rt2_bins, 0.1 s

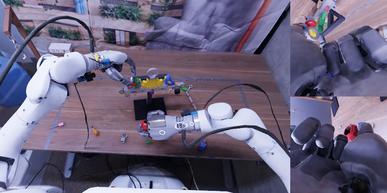R 379 26 201, 66 48 -57, 40 -87 -27, 36, tips -51 -142 240, -49 -189 241, -19 -135 143, 4 -133 146, 21 -137 140. L 495 91 333, -9 -28 -96, 99 -11 -6, 27, tips -80 148 216, -81 187 217, -35 141 113, -14 141 110, 7 145 107. Camera 30 10 881, 58 4 -81, 6 -100 0

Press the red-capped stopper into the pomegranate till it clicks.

0 128 128 128 128 128 128 255 128 128 128 128 128 128 128 128 128 128 128 128 128 128 128 119 122 123 127 130 119 255 128 128 128 128 128 128 128 128 128 128 128 128 128 128 128
